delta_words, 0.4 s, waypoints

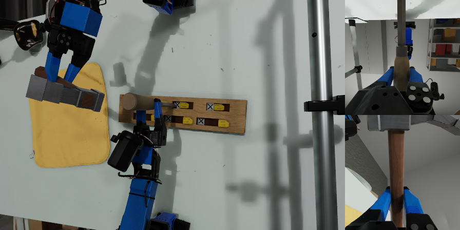R -358 341 57, -34 -1 -94, -33 -94 13, 16. L -271 525 15, 6 8 99, -100 0 6, 29. Camera 699, -38 93 -1, 93 38 0

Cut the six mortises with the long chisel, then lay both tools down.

R left 2 down 1 near 1 tipaway 0 close 16 L right 2 up 4 tipaway 0 close 29
